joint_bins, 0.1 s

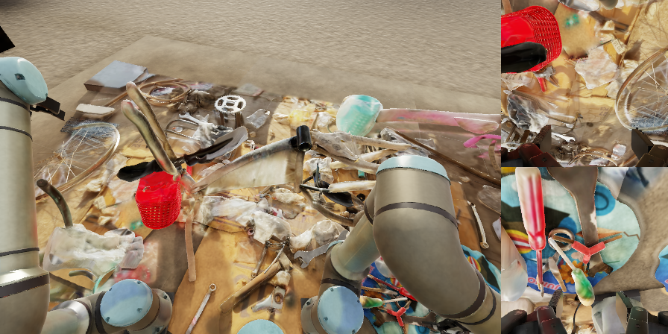R joints -21 -91 119 -82 -93 -184, 21 -584 138, 16 57 -80, -96 26 0, 60. L joints 110 -107 81 -90 -99 17, 378 529 564, 46 0 -89, -1 100 0, 88. Camera -121 -48 960, 65 2 -76, 4 -100 1

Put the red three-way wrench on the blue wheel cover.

done
